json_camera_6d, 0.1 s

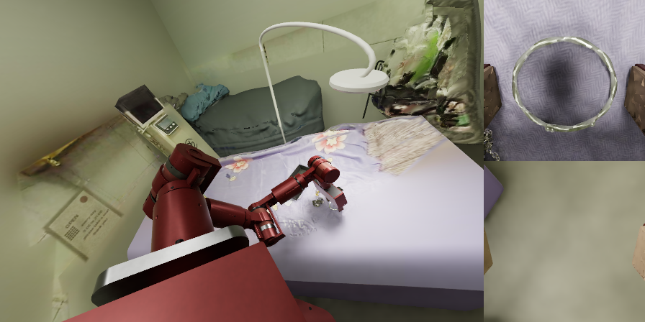R 716 660 174, 75 31 59, 38 52 -76, 74. L 429 197 761, 54 67 51, 26 44 -86, 63. Base. Head 68 56. Camera 804, -36 -69 -63
{"right": {"position": [0.716, 0.660, 0.174], "rotation": [0.544, -0.793, -0.274, 0.380, 0.525, -0.762], "gripper": 0.074}, "left": {"position": [0.429, 0.197, 0.761], "rotation": [0.801, -0.595, -0.066, 0.259, 0.443, -0.858], "gripper": 0.063}, "base": [0.000, 0.000, 0.000], "head": [1.180, 0.976]}

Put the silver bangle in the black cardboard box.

{"right": {"position": [0.716, 0.660, 0.174], "rotation": [0.546, -0.791, -0.275, 0.378, 0.526, -0.762], "gripper": 0.074}, "left": {"position": [0.430, 0.197, 0.762], "rotation": [0.802, -0.593, -0.062, 0.262, 0.444, -0.857], "gripper": 0.023}, "base": [0.000, 0.000, 0.001], "head": [1.178, 0.976]}
